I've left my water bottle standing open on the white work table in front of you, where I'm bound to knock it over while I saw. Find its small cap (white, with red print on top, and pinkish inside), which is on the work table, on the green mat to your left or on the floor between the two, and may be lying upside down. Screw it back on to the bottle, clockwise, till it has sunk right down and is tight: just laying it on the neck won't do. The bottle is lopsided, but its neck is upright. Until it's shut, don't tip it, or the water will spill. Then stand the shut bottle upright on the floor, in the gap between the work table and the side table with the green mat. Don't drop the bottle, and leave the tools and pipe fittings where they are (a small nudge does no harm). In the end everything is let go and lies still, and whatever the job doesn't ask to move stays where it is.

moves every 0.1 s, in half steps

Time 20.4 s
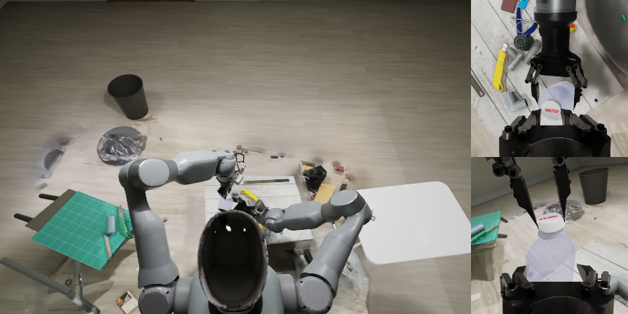C557 R478825393419540543554523581077e601729345 L486804393499600500446500416031e428674349

L498506500500560500490e478522509
L500506498498568500490
L498504498500570500490
L498504498500570500490e483518505
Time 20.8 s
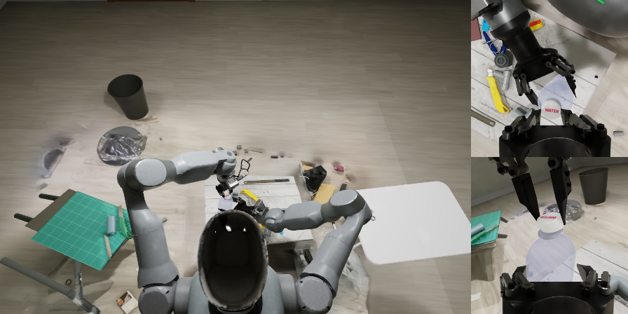C557 R478825393419540543554523581077e601729345 L486804393500600501412500452031e426676350

L498502498498572500490e474524508
L501504496498572500490
L500506498500568500490
L499508496500568500490
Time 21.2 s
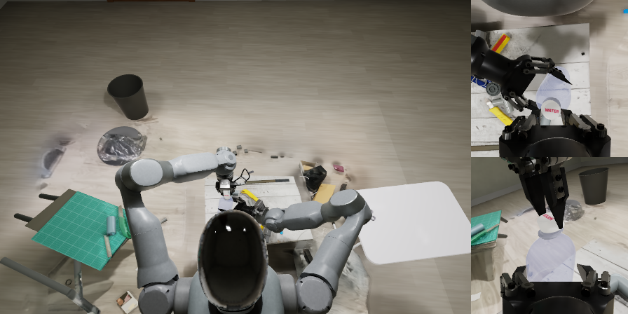C557 R478825393419540543554523581077e601729345 L486804393500600501400500504031e422679351

L499506496498550500490e476528508
L499506496498532502490e476532508
L499506496498526500490
L500500500500500500490
